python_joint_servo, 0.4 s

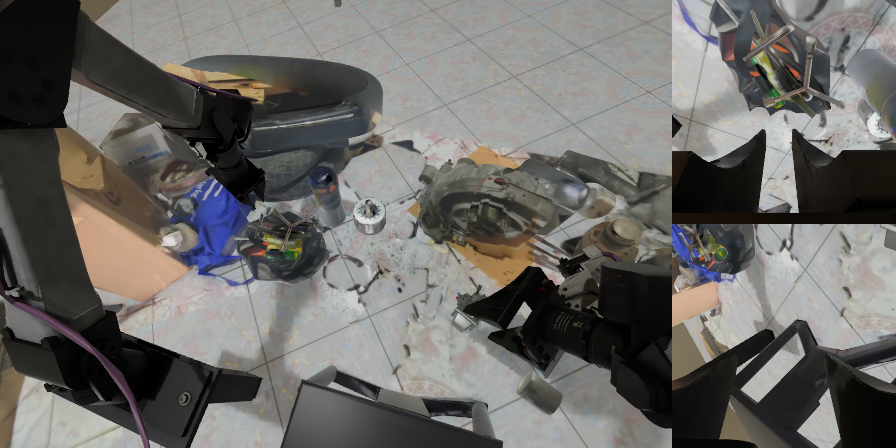R joints 13 130 21 54 -31 45, 227 -146 285, 35 61 -71, -24 -67 -70, 76. L joints 6 132 70 -21 -13 -58, 370 357 278, 8 24 -97, 90 -43 -3, 22. Camera 83 -15 821, 43 27 -86, 29 -94 -15
right.servo_j([0.224, 2.276, 0.358, 0.935, -0.548, 0.785])
right.gripper.move(0.076)
left.servo_j([0.097, 2.309, 1.219, -0.369, -0.229, -1.012])
left.gripper.move(0.022)

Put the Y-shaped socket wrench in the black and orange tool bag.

finish()
